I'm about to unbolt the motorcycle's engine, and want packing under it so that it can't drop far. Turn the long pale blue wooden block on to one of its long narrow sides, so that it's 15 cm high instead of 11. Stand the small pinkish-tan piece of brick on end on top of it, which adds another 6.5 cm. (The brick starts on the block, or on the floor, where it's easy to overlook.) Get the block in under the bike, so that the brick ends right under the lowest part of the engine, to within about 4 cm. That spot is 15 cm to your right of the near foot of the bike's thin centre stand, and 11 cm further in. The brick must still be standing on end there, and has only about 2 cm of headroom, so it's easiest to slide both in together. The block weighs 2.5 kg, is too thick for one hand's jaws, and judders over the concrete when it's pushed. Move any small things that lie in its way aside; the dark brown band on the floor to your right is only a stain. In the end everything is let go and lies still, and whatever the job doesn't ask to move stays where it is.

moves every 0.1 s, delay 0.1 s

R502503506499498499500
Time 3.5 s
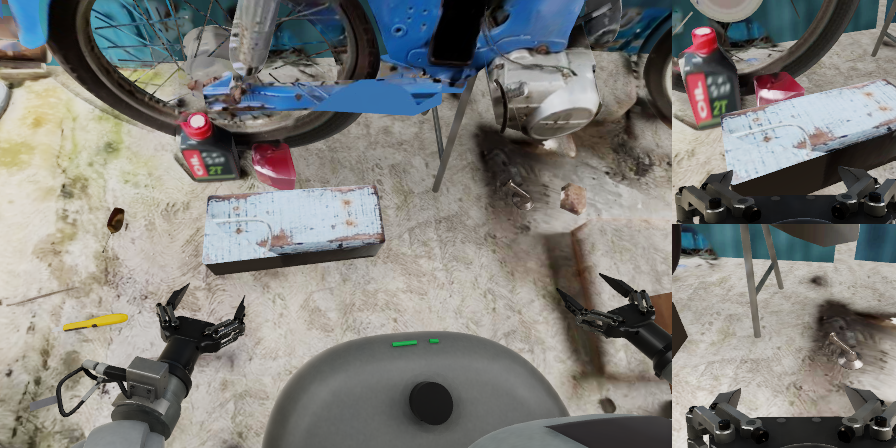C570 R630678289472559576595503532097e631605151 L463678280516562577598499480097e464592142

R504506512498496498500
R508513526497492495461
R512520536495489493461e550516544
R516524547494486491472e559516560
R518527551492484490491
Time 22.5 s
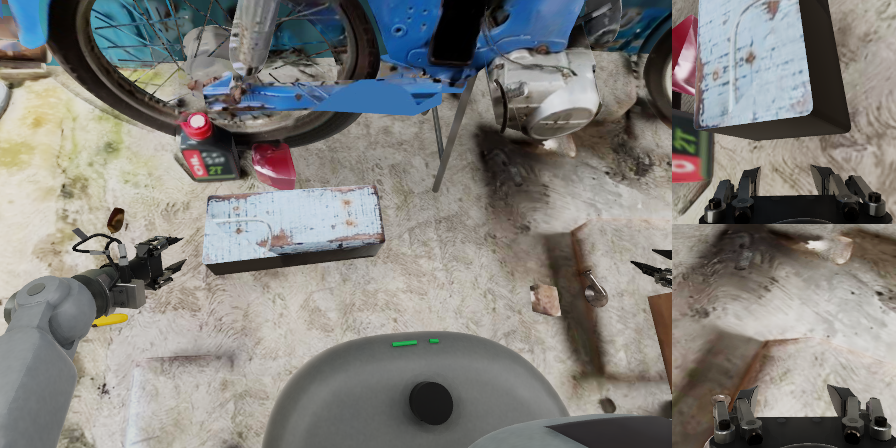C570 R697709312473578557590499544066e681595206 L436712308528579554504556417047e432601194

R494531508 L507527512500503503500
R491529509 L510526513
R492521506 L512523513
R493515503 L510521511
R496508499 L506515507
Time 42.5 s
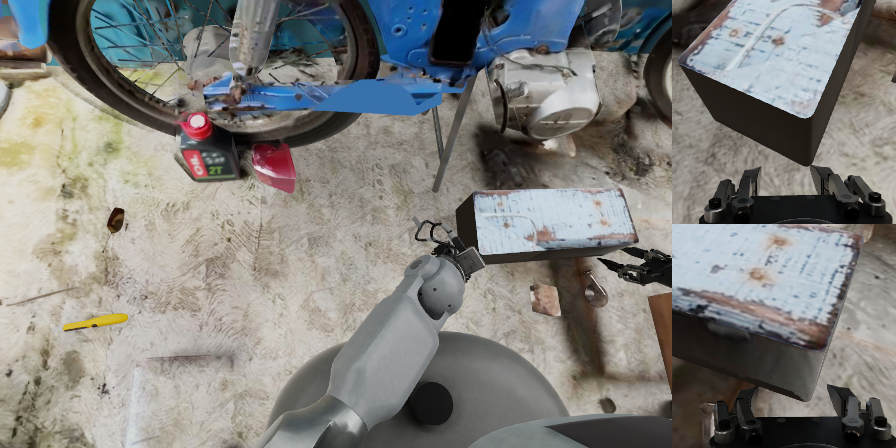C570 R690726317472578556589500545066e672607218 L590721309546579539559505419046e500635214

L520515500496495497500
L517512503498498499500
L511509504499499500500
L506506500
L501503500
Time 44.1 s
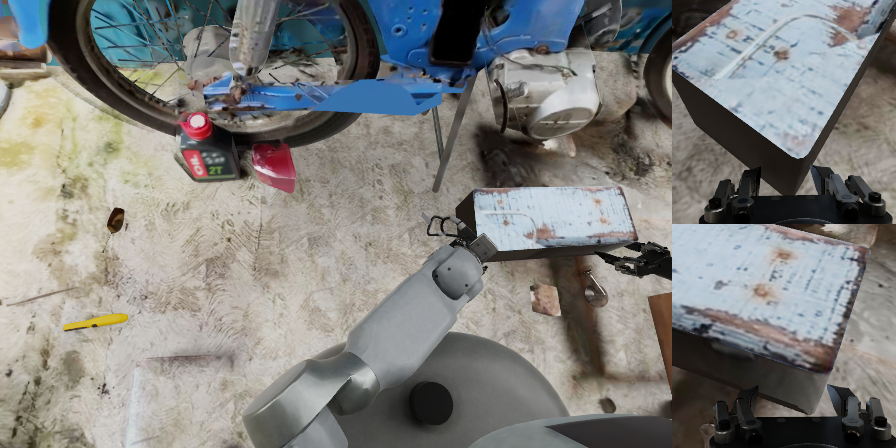C570 R688723321472579554589500545066e672607219 L600724314547581537563499422046e501633230

R499489521 L500490521
R498489521 L500489521e494493521
R497489522 L500488521e493492524
R495489522 L500488522
R494489522 L501489521
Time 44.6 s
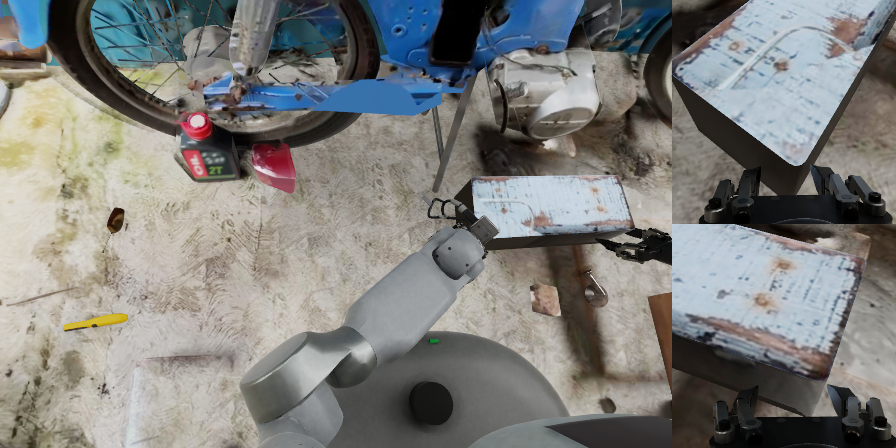C570 R688721328473579554589500545066e672607224 L600720322547580537563499423047e499630238

R494489522 L502489520
R493489522 L504487520e498491521
R491489522 L505486520e497490523
R489493515 L508487513
R487496509 L512489505
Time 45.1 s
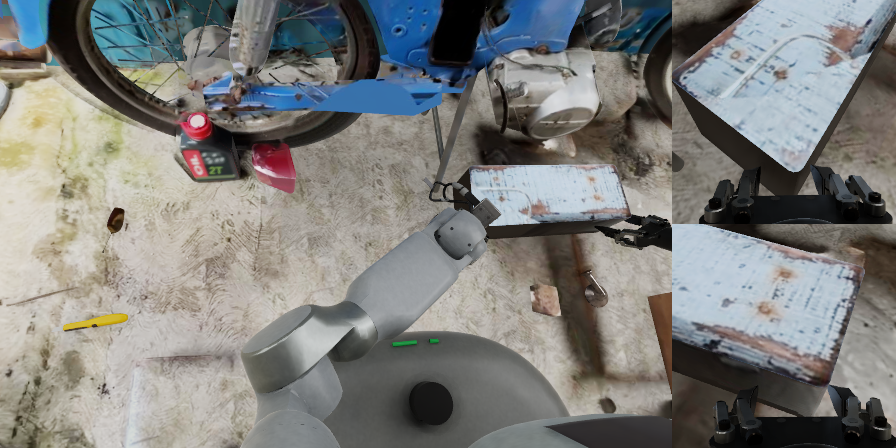C570 R687718336474579555590499544066e671607228 L599717329545581538564500423047e499627246

R488494508 L512488502
R489491510 L512486504502501497500e495494512
R488488513502499502500 L512482508503501496500e491492515
R488484516502498502500 L511478511504502496500
R488479520503498502500 L511474514504501494500
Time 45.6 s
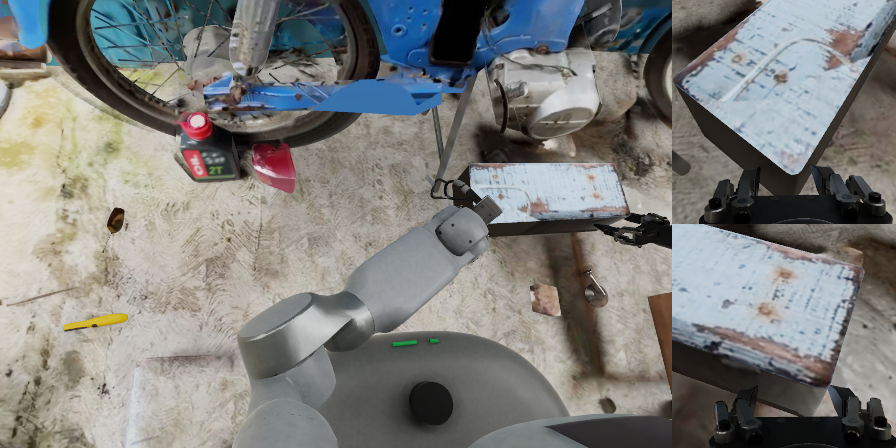C570 R686717336475580554590499543066e671607228 L599716330545581538564501423048e497625249

R489476523503498502500 L512472515504501493500
R490476523503498503500 L511473515504501494500e490492513
R491476522503499502500 L510473515504501494500e489490515
R491478520503499502500 L509474515505501494500
R492478520503498502500 L508476514505501494500
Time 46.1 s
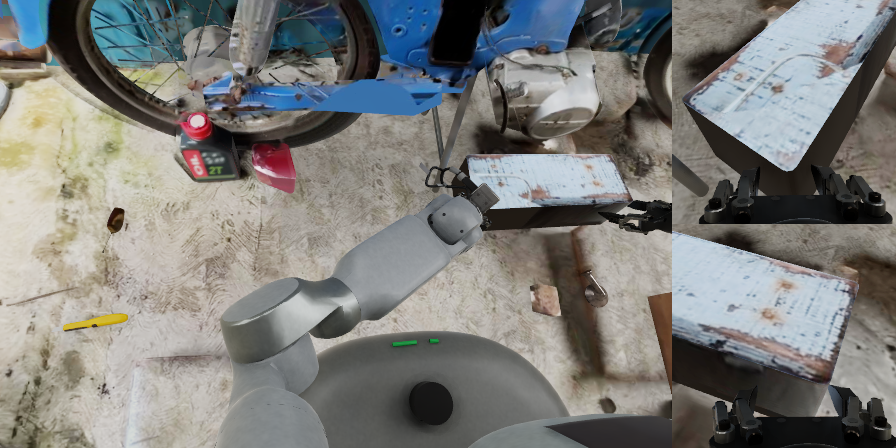C570 R686711342474580554590500544067e672605230 L599709336550576542564500423048e492623253

R493478521503499502500 L507477516504501494500
R494479522503499502500 L506478517504501495500e493491513
R495480521503499502500 L505480518504500495500e493490514
R496482521503499501500 L504481518505500495500
R497484520 L502484516503501497500
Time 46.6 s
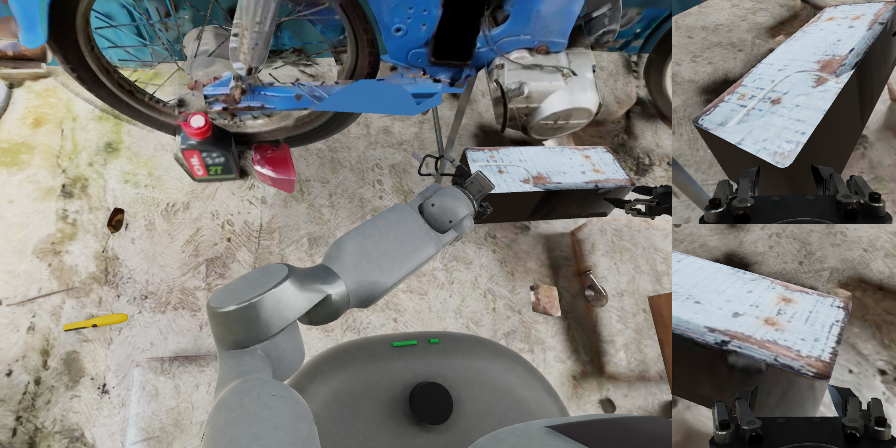C570 R685704349473579555590500544067e672603234 L598702342555570545564500423048e489620257

R497486519 L501487516
R498487520 L499489516
R499488520 L498493513
R500490520 L497496510
R500491519501502501500 L495499508e497492509
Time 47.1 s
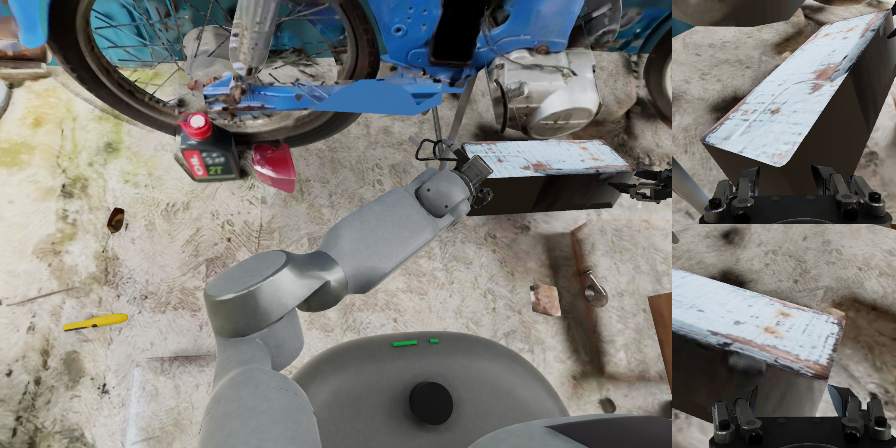C570 R686699356472579555589500545067e671602239 L598698349557568546563500422048e488618260

R499492519501505501500 L495502505e496492509
R499493519501508500500 L494503504
R499495522501509499500 L495503502
R497497521501509500500 L494504501
R496500521500510500500 L494504500
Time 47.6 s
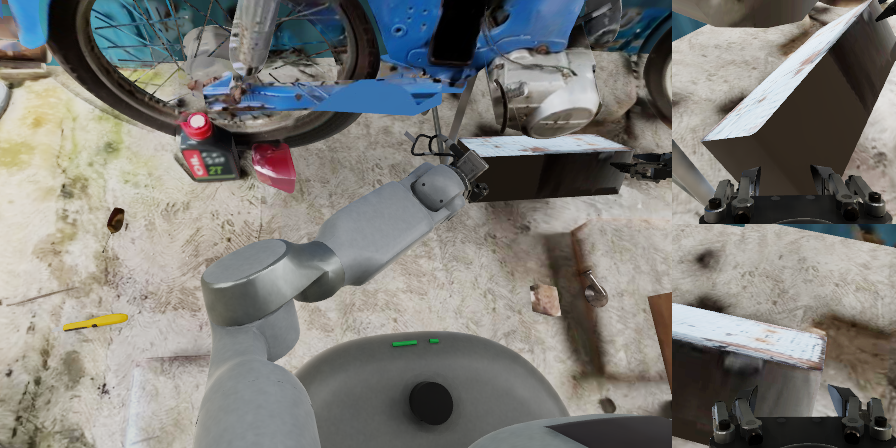C570 R686694366479578559594500535067e669602244 L596698351557568546563500422047e487615263

R496502519499510500500 L494504500
R495504511499506501500 L496503500
R495504509500504501500 L498503500e497496505
R500501511500504500500 Le497495505
R498499512 L498501501
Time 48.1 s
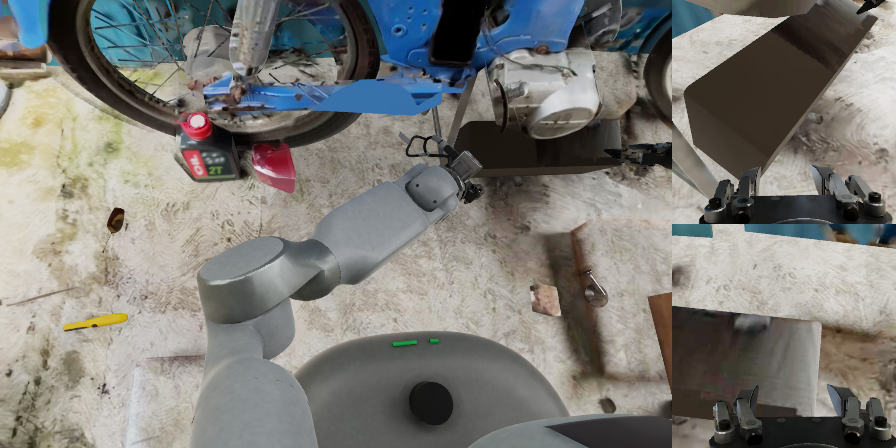C570 R685695375487578561598500522066e664604249 L595699351557568546563500422047e486615263

R499500510500502501500 L498501500
R500502507
R499502505500502500500 L499500500
R499501505e495502504
R498500506
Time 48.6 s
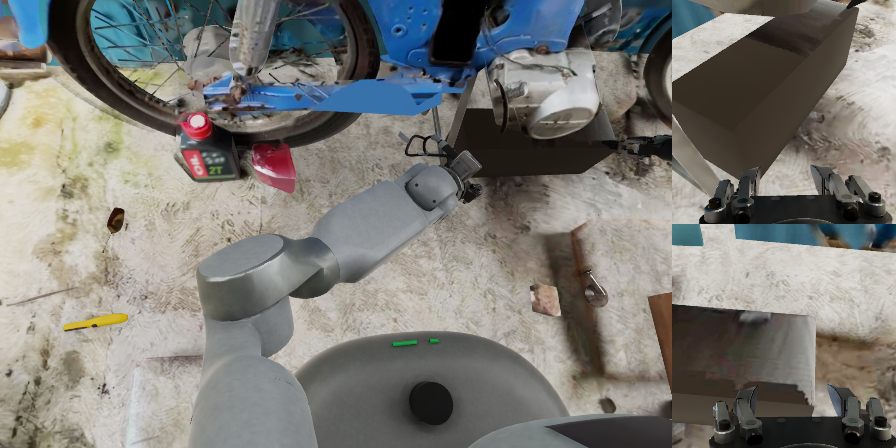C570 R685695379489578561598499519066e662604254 L594700351557568546563500422047e486614264

R499499507
R500500504
Le498496504
Le498496504
hold
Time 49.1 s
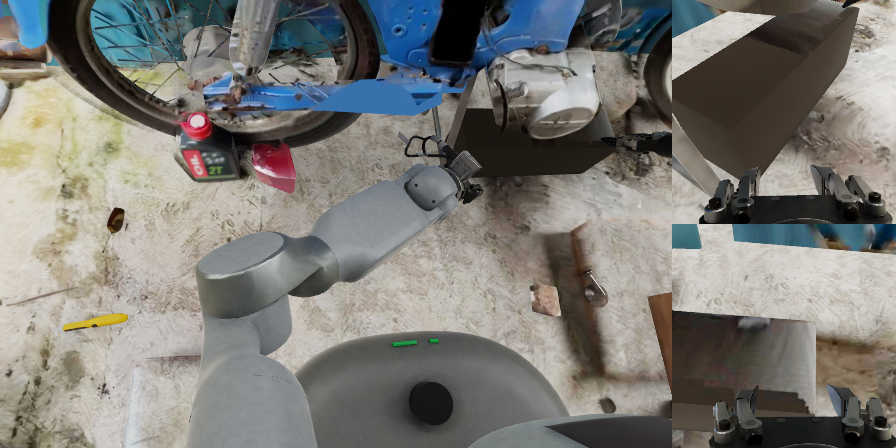C570 R685695380489578561598500518066e660604256 L594700351557568546563500423047e485614264

hold
hold
R500498494 L497498497
R500496489 L494497493
R504491477 L488494484
R506486470 L485490476
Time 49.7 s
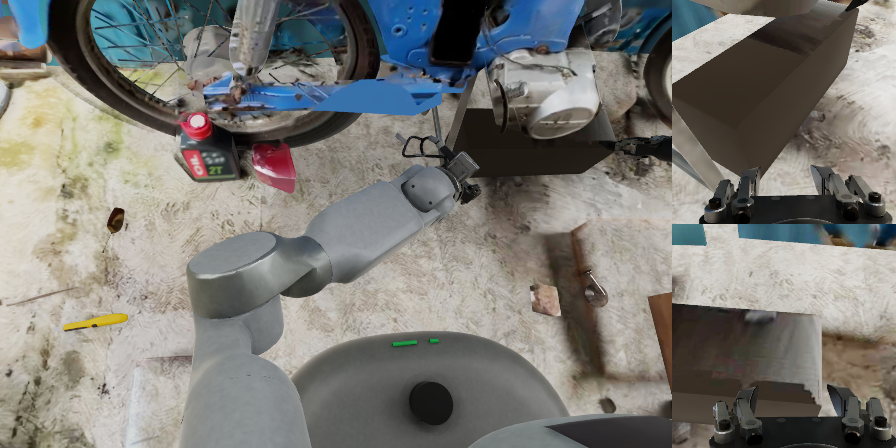C570 R683694375488578561598501519066e663605248 L591698349557568547563501423047e479613262

R504484460500500499500 L480485471
R501481457499500499500 L478481468500500498500
R493486453493501498531 L472480469501501497500
R486489453489502498531 L468481471501502497500
R474495452485503499522 L463480476502501497500
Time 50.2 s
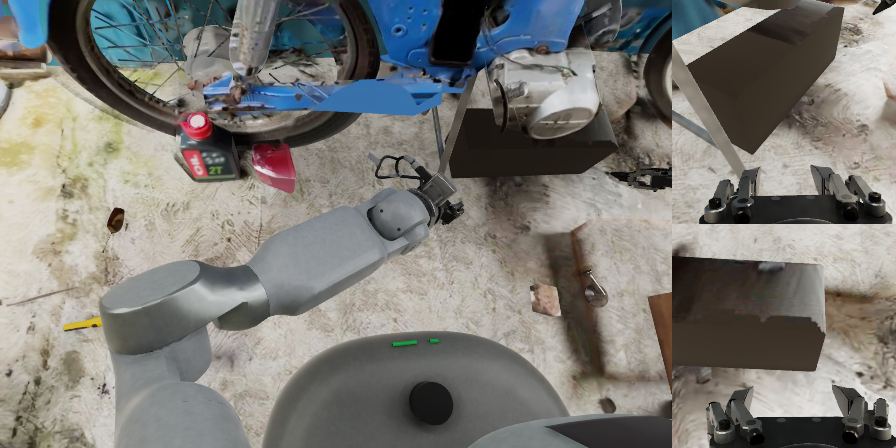C570 R680690352489583554599504514091e675600230 L575691335558567547563500422047e459611253

R474507442478502496506e549404522 L461479478503501496500
R473516428472503495500e535402540 L460480478503502496500
R474523412467505494500e520407549 L459480479502502496500
R475527398463508494500e506413558 L464482482502501497500
R475529385459510493500e493415568 L468485485502501497500
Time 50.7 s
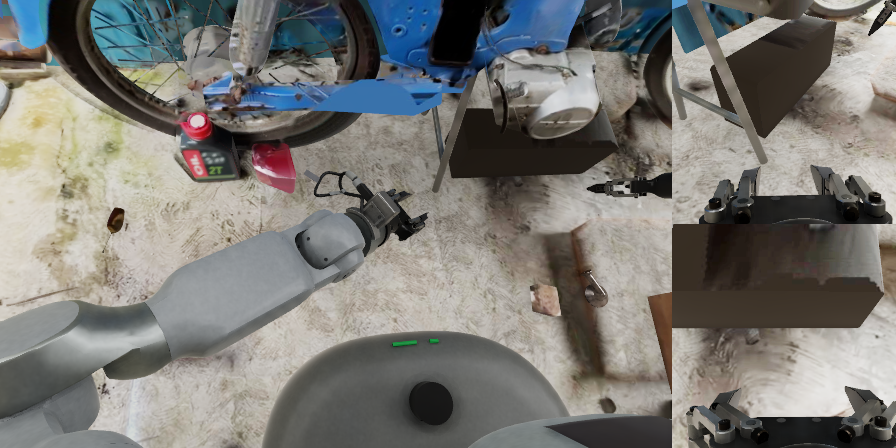C570 R664689342490593536599506512096e686576237 L555682326562561549562500422047e440602241

R478530377457511492500e482422574 L481490488501501497500e483490481
R482528372455511490500e470430580 L486495493e490495486
R490528380459510489500e466448574 L496496496
R499527394464508488500e464466564 L499498499
R505526422475505490500e468485548
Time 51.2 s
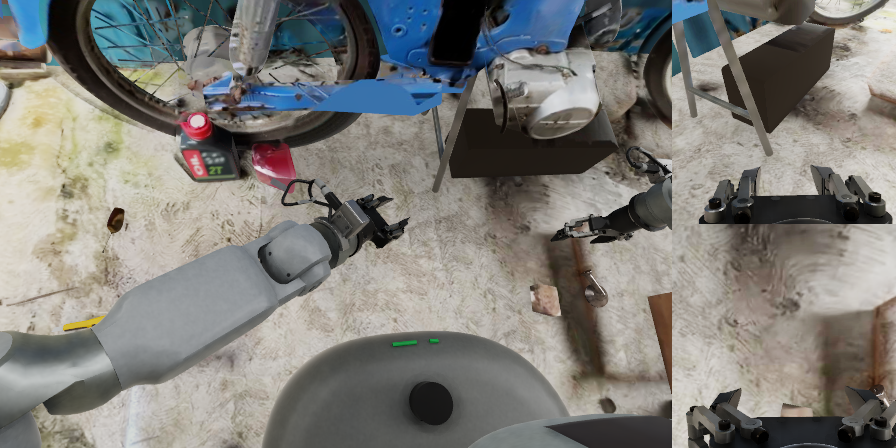C570 R646701308492599493600508498096e680559259 L547679321564559550562500421047e432597234

R501525460489499494500
R496518483496500498500
R495511490
R498505496e491498510
R499502498e492497509
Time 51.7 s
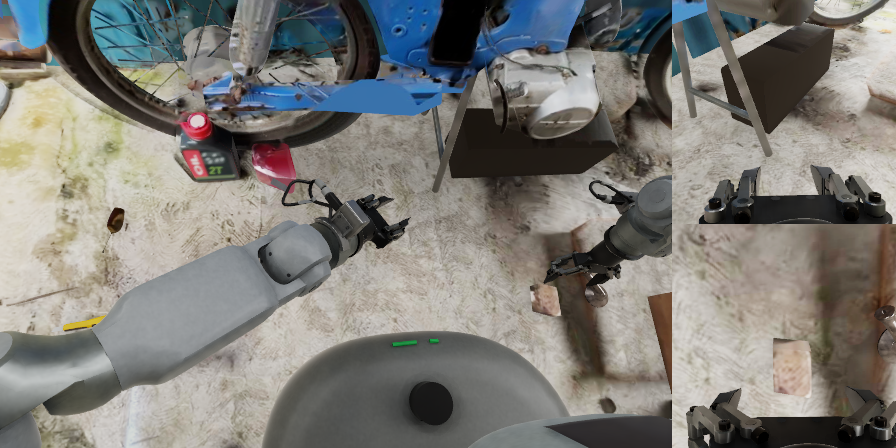C570 R646710292499597476600500495096e671558271 L547679321564559550562499421047e432597234

hold
hold
hold
hold
R500510496499500500479
R501520493499500500479
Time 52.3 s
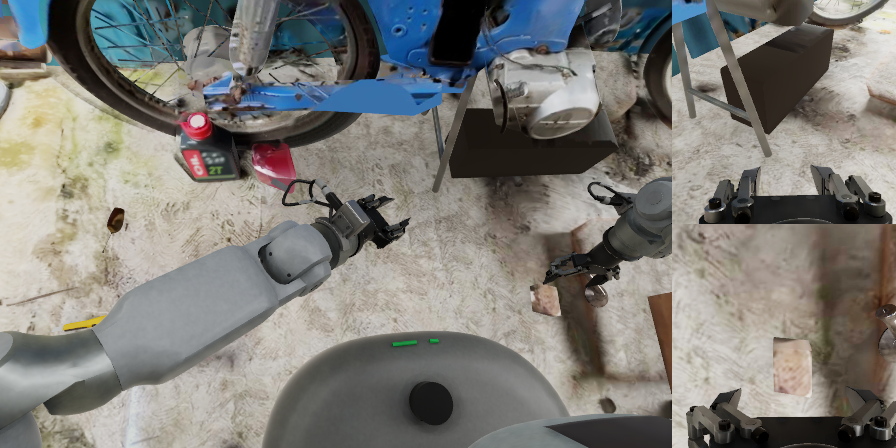C570 R646710291499597476600500495093e669558274 L547678321564559550562499421047e433597234

R501533490499500500485
R501540490e482527511
R501536492e481524511
R503529493
R502521496
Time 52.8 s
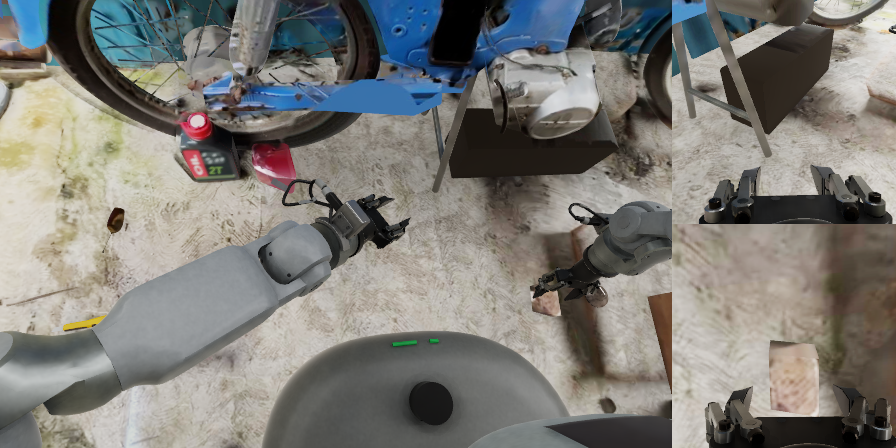C570 R646728286499597475600500495076e663569278 L547678321564559550562499421047e433597234

R500515496
R499507500501500500460
R499502501501500500460e495499504
R499500501500500500460e496498504
R500500499500499500460
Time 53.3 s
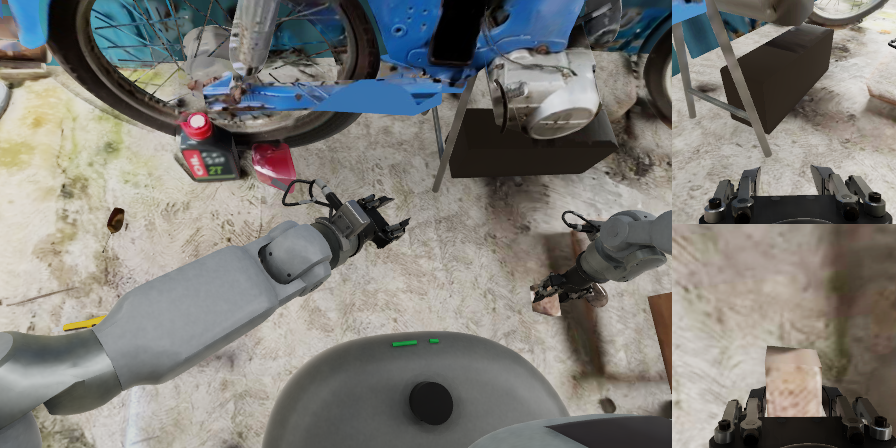C570 R646732286499597476600500495048e660573278 L547678321564559550562499421047e433597234

R500500499500500500460
R500500499500500500460
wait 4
R500494499
R500488498
R500476501501500500490
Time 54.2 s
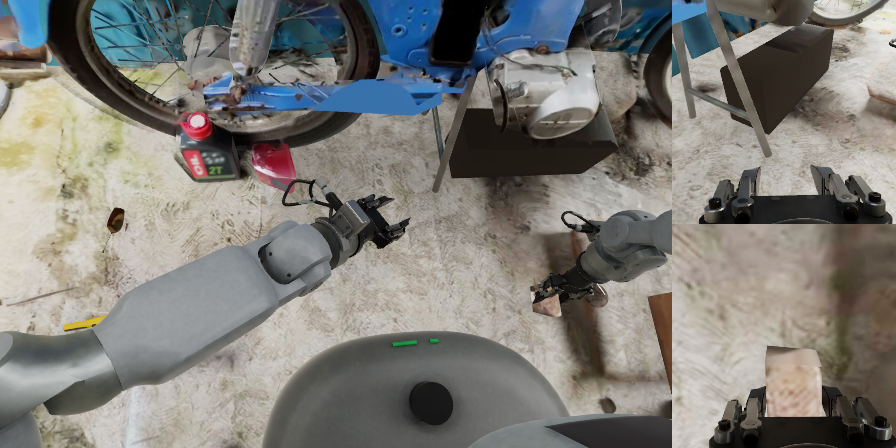C570 R646730285499597476600500496048e661570278 L547678321564559550562499421047e433597234

R500466501503500500490
R497463511510499500490
R493465518515498500490e522464485
R487469527522496500490e521472481
R486473536528495499490
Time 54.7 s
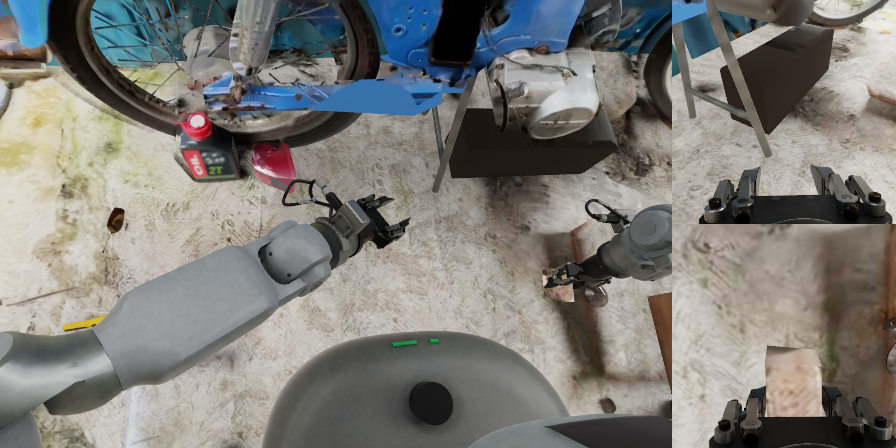C570 R644712297502600501600498500048e670556273 L547678321564559550562499421047e433597234

R483476536529495500490
R484477538530495500490
R484477539530495499490e509512487
R485478538529495499490e505519492
R484477542530496500490
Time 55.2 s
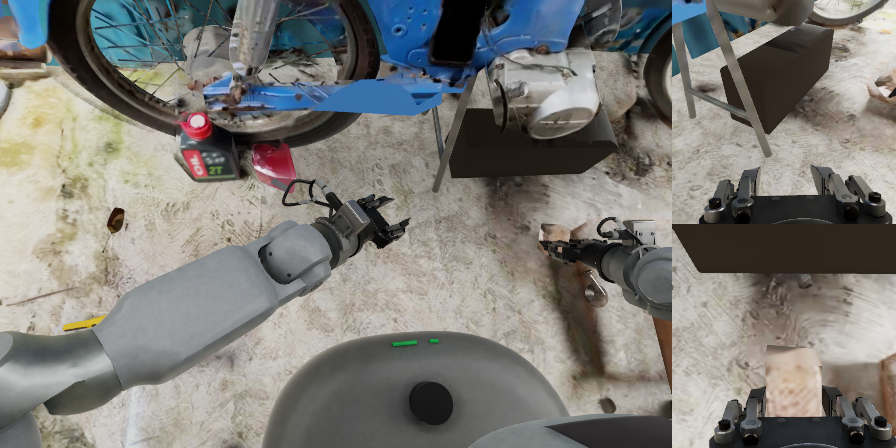C570 R637701317501586551599494508048e676556267 L547678321564559550562499421047e433597234

R485476545531495499490
R484479544530494499490
R485481545529495499490e490543498
R487486545525496498490e493545491
R493487547522498499490
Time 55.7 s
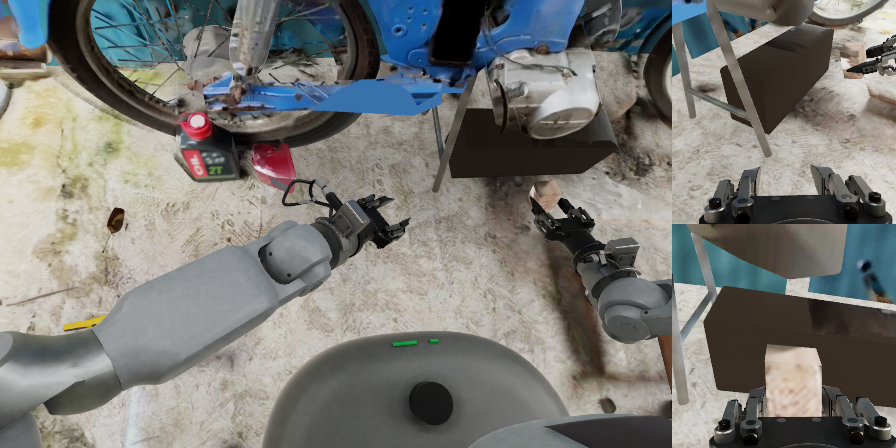C570 R628689340494544590598486513048e671573267 L547678321564559550562499421047e433597234

R494491544517498500490
R495498537512499500490e493533487
R499499526508500500490e497525486
R501497520506501500490
R501497511
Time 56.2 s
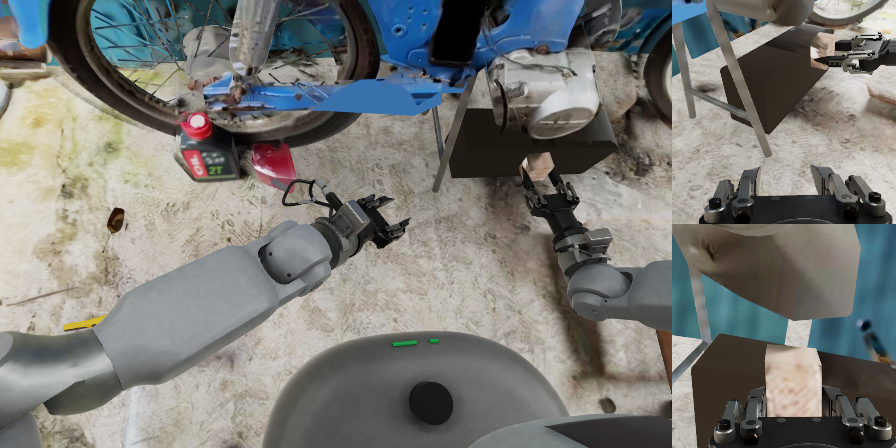C570 R626688355491526596598484513048e668587263 L547678321564559550562499421047e433597234

R499498504e501503497
Re502502496
R502499502
R502499502
R501499502
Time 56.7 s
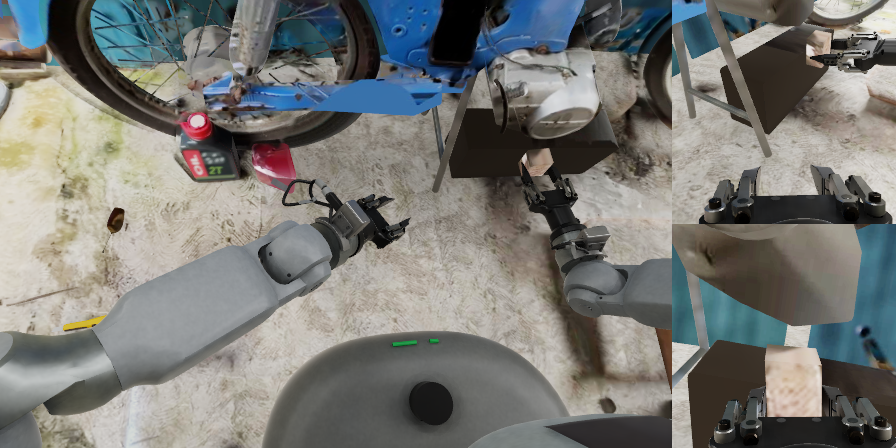C570 R626687357491524597598484513048e667589262 L547678321564559550562499421047e433597234

R501499501
hold
R501499501
R502499502
R502499502
hold
R500500508
R499500516
R495498530e497510495
R493497540e494515495
R497495545
R496496545
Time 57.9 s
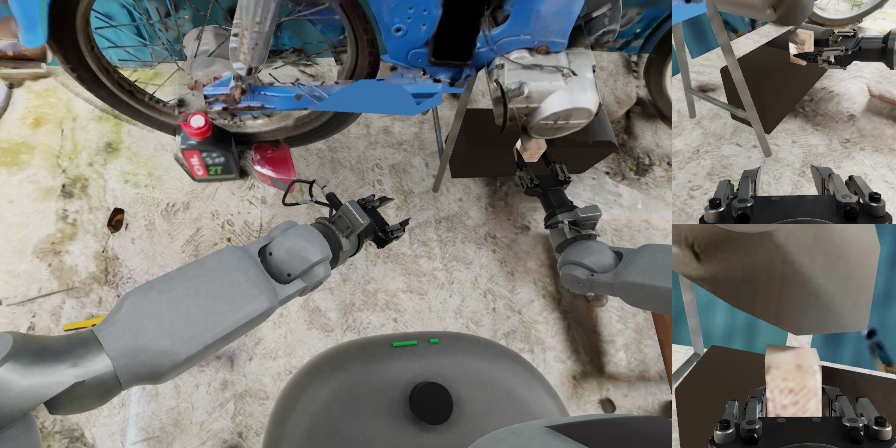C570 R625688368491525596598483513048e665593262 L547678321564559550562499421047e433597234

R493497540e485514504
R494497537e485516501
R498499530
R498499526
R496503516
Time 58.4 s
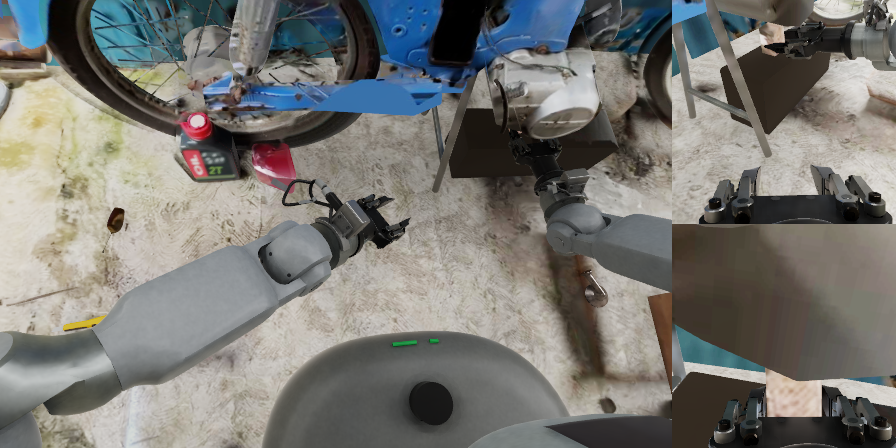C570 R623688386492524597598483513048e657599264 L547678321564559550562499421047e433597234

R497503511
R498504505e495510495
R499504502e497510492
R501502501
hold
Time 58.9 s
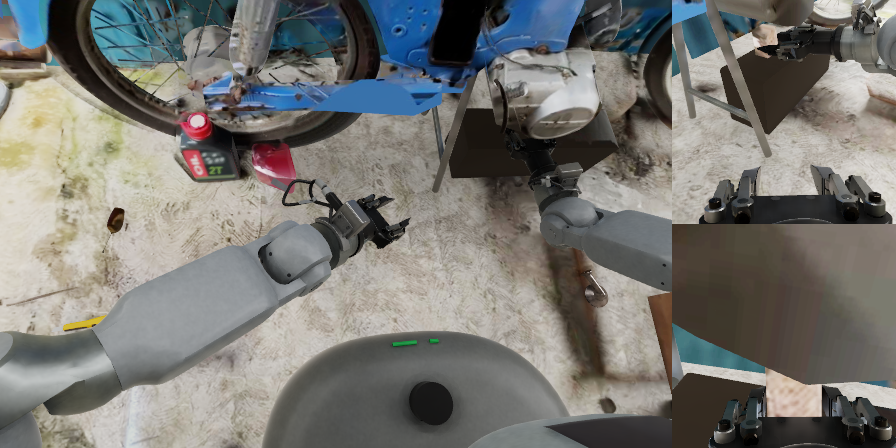C570 R622690389491524597598483513048e654603264 L547678321564559550562499421047e433597234

hold
hold
hold
R499500500500500500526
R499500500500500500526
R499500500500500500523
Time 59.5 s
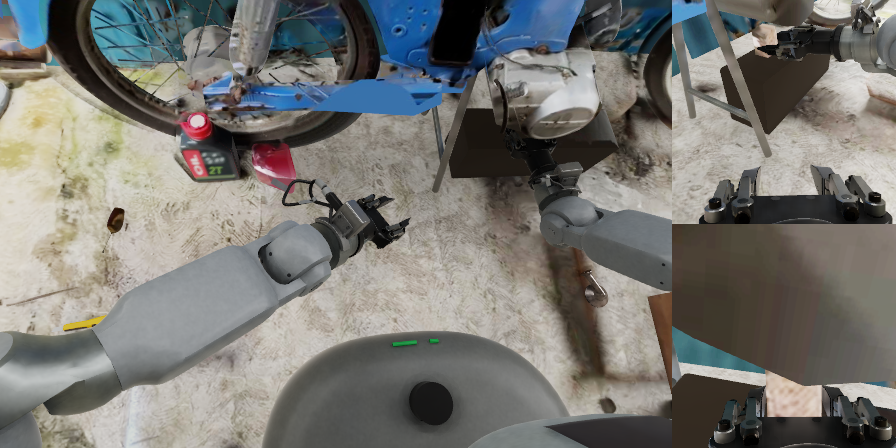C570 R622690390492524597598483512058e653603264 L547678321564559550562499421047e433597234

R499501500499500500507
hold
hold
hold
hold
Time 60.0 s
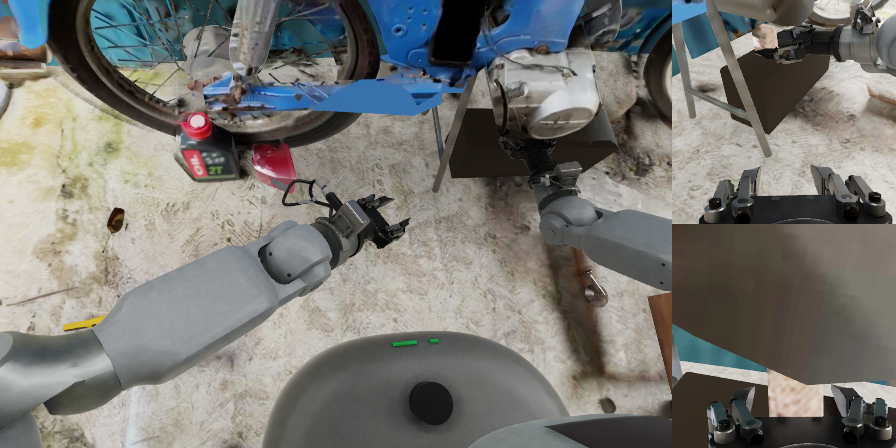C570 R622691389492524597598483513072e654603264 L547678321564559550562499421047e433597234

R501499496
R502499492
R503499483
R504500476
R504501467e521500477
R505499464e522501472
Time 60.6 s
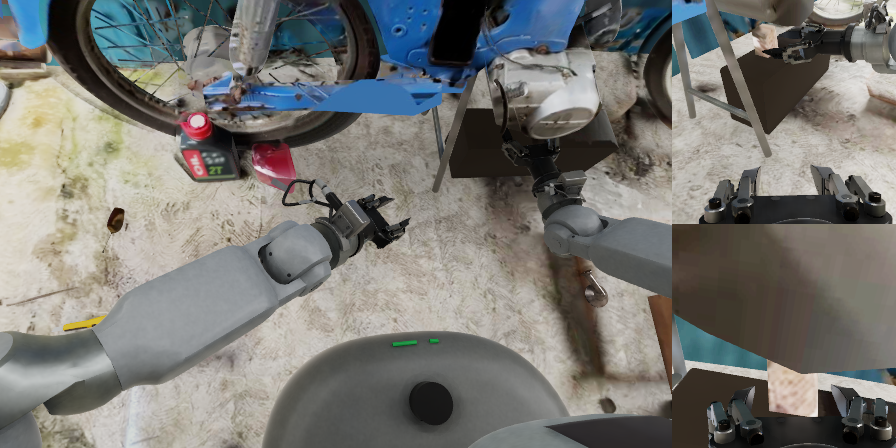C570 R623689383492524597598483513072e659601261 L547678321564559550562499421047e433597234

R508497458
R508494456
R507497450
R507499446e523495465
R507499448e520496463
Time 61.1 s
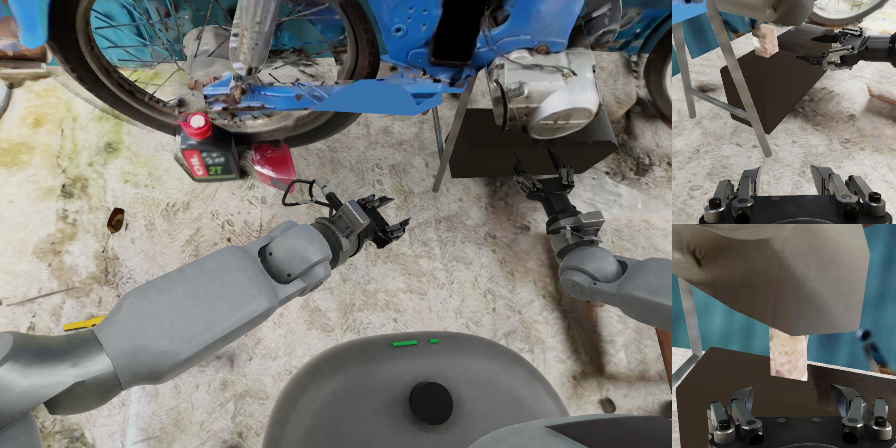C570 R625687360492524597598483513072e670598248 L547678321564559550561499421047e433597234

R509496454
R506493470
R503498479
R501500489e503501488
R501501494e501503490
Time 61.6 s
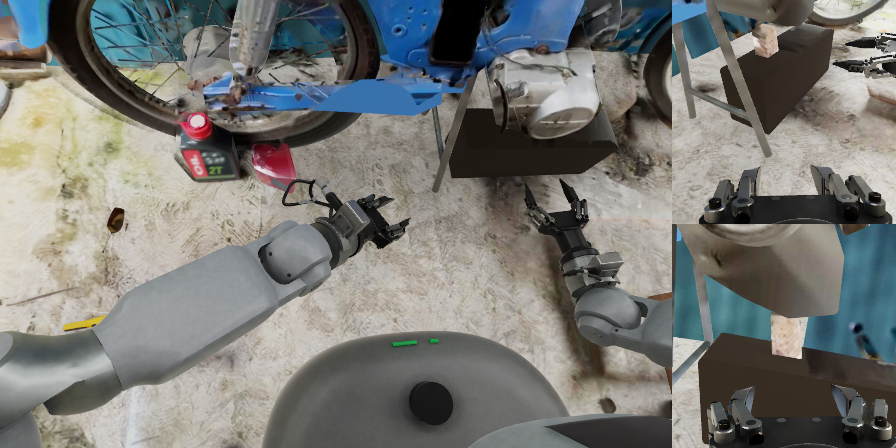C570 R628686343492524597598483513072e677596237 L547678321564559550561499421047e433597234

R502499500
hold
hold
hold
hold
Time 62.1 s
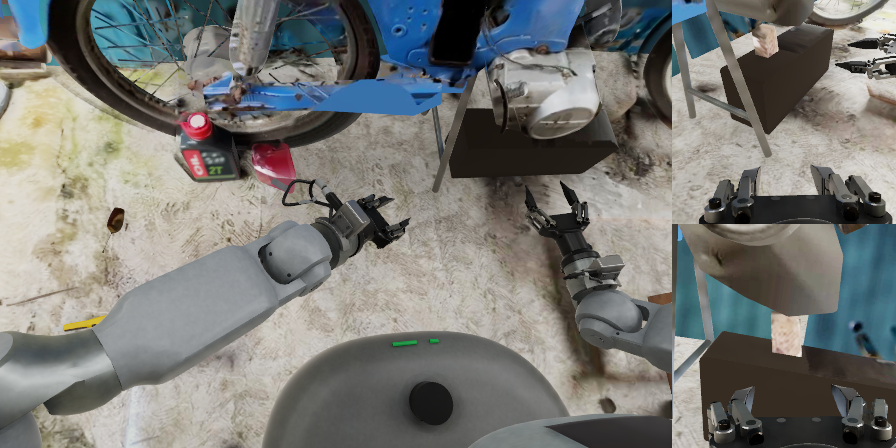C570 R628686343492524597598484512072e677596235 L547678321564559550561499421047e433597234

hold
hold
hold
hold
hold
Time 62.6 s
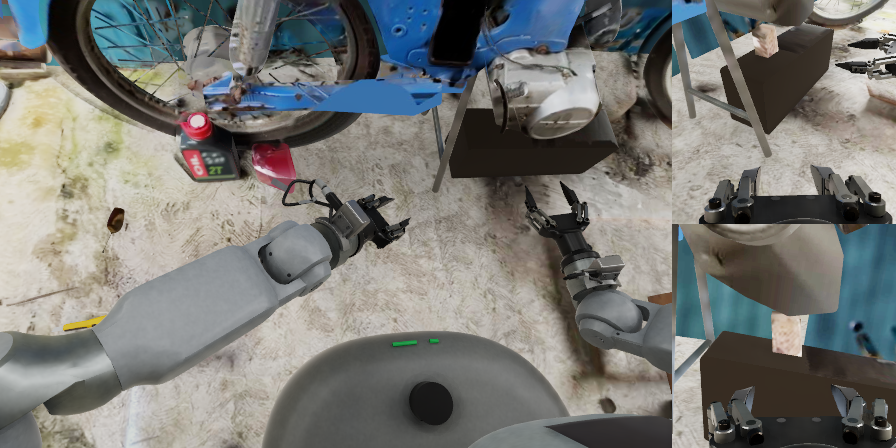C570 R628686343492524597598483512072e677596235 L547678321564559550561499421047e433597234

hold
hold
hold
hold
hold
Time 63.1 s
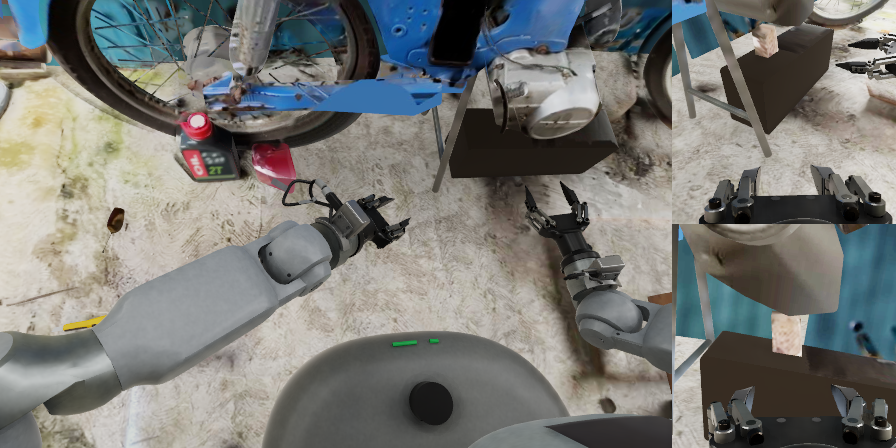C570 R628686343492524597598483512072e677596235 L547678321564559550561499421047e433597234

done
